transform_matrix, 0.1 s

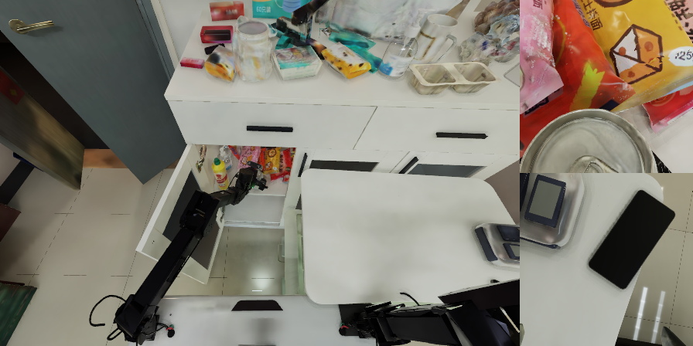R 81 -652 479, 6 -43 -90, -99 -13 0, 88. L 610 3 83, 74 -36 -57, -44 -90 0, 65. Camera 25 -7 993, 55 0 -83, -1 -100 0
right matrix: 0.117 -0.991 0.060 0.081 -0.894 -0.132 -0.429 -0.652 0.433 -0.004 -0.901 0.479; gripper: 0.088
left matrix: 0.511 -0.440 0.738 0.610 -0.252 -0.898 -0.361 0.003 0.822 -0.002 -0.569 0.083; gripper: 0.065

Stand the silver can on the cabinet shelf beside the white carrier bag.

right matrix: 0.113 -0.992 0.053 0.079 -0.898 -0.125 -0.422 -0.650 0.425 0.000 -0.905 0.479
left matrix: 0.538 -0.440 0.719 0.605 -0.260 -0.898 -0.355 0.006 0.802 0.004 -0.598 0.068; gripper: 0.025
